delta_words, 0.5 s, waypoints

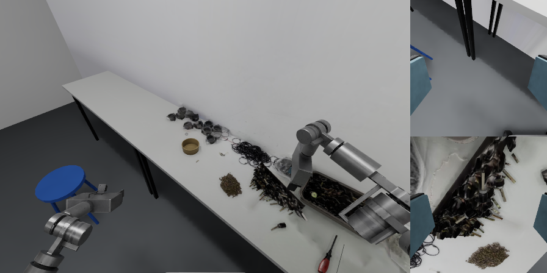R 368 632 448, -1 100 1, -37 1 -93, 81. L -397 677 407, -1 69 73, 100 0 0, 82. Base. Camera 788, 0 66 75, 100 0 0

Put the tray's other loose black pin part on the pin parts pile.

R right 5 down 1 near 1 cw 1 open 1 L right 0 tipaway 0 B500500500
